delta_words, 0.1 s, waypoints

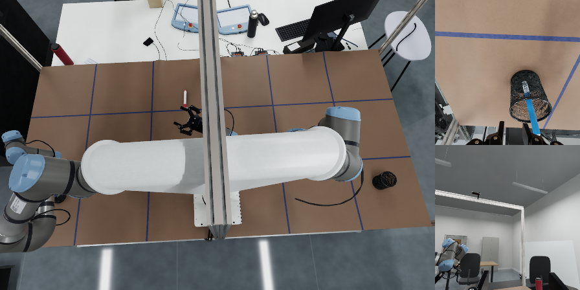R -213 1233 617, -91 -28 31, 32 0 95, 87. L -984 1458 316, 3 81 -59, 100 0 5, 32. Camera 1615, -1 94 35, 100 1 0

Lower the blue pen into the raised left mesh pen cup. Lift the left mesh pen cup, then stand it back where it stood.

R right 0 tipaway 0 open 1 L up 21 away 11 tipaway 0 open 53
